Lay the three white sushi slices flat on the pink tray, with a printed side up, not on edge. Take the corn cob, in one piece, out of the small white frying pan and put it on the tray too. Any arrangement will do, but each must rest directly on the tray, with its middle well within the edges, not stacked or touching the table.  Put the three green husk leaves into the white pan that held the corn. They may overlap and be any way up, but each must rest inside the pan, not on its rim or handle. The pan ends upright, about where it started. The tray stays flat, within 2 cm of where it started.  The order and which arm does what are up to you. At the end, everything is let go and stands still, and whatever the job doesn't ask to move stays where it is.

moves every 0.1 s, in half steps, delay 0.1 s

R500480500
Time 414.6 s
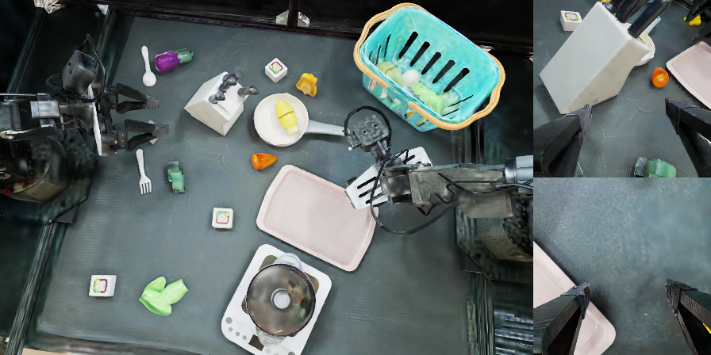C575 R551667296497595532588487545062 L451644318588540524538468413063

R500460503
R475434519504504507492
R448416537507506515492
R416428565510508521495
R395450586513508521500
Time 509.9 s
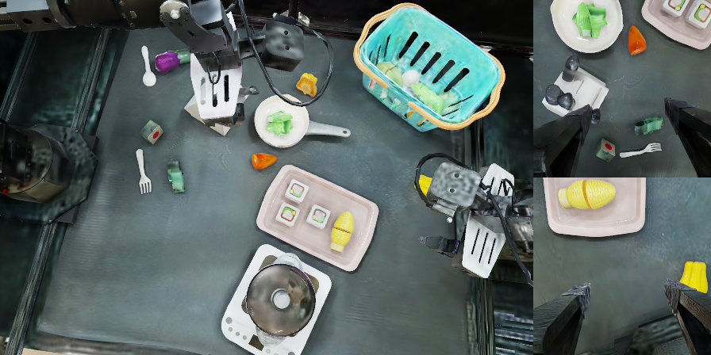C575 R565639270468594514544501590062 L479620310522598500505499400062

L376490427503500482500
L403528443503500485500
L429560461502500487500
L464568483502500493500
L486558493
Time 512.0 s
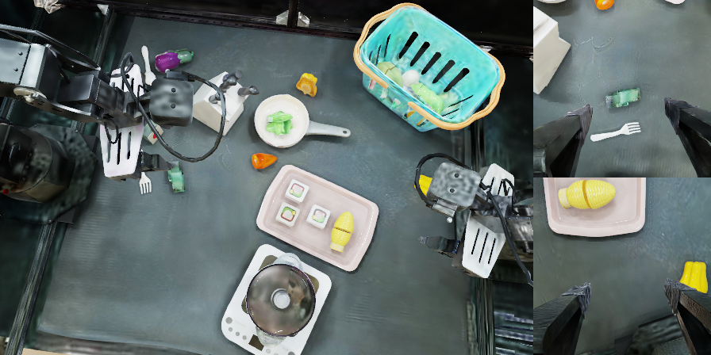C575 R565639270468594514544501590062 L459629298533594502505500400062

hold
hold
hold
hold
hold
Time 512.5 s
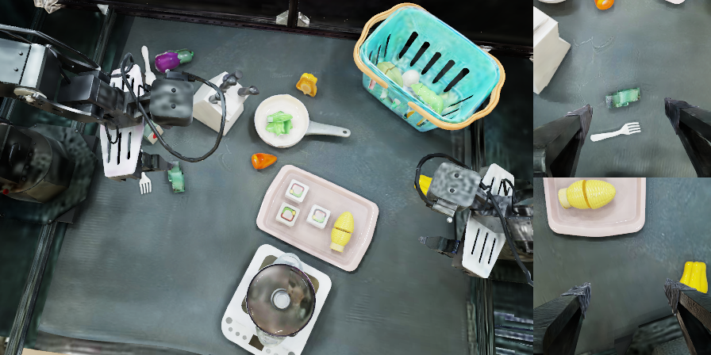C575 R565639270468594514544501590062 L459629298533594502505500400062

hold
hold
hold
hold
hold
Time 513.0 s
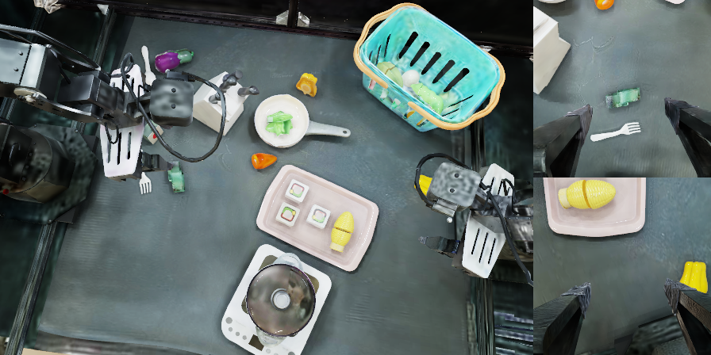C575 R565639270468594514544501590062 L459629298533594502505500400062

done
